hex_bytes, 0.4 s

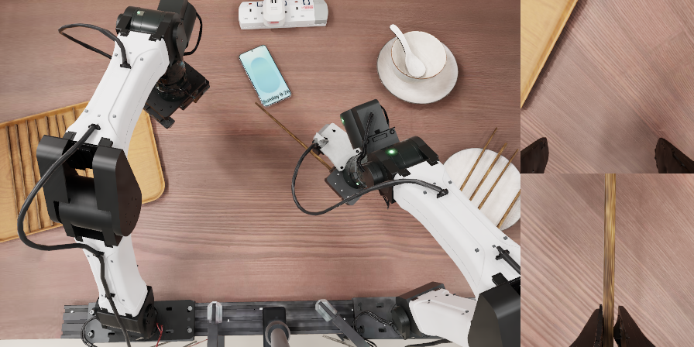R 144 803 244, -19 96 21, 72 -1 70, 6. L -162 768 369, -4 100 -2, 65 4 76, 69. Camera 889, -1 95 30, 100 1 0

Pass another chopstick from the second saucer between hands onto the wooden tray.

A4E7378EA8FA8025ECFFF60492785D81A7B76E2330
